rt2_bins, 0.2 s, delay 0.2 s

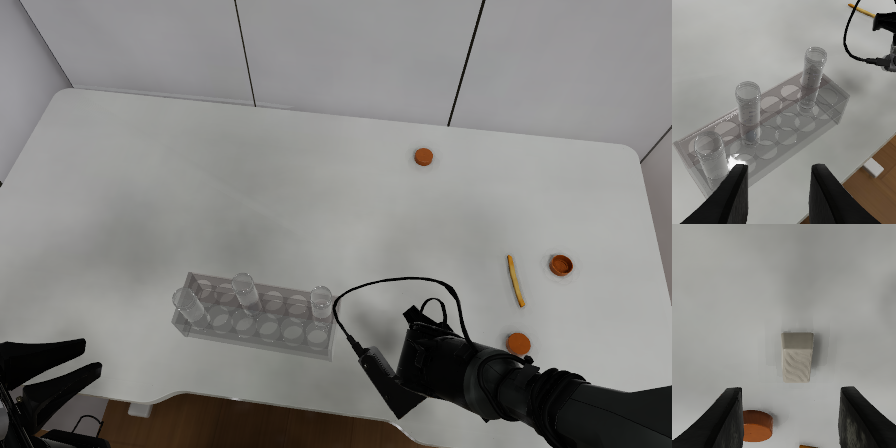R 208 -193 61, 26 -31 -91, 76 65 -1, 41. L 101 214 274, 64 -57 -51, -66 -75 2, 25. Camera 19 -49 749, 49 6 -87, 13 -99 0

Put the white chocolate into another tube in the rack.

0 128 128 128 128 128 128 147 128 128 128 128 128 128 188
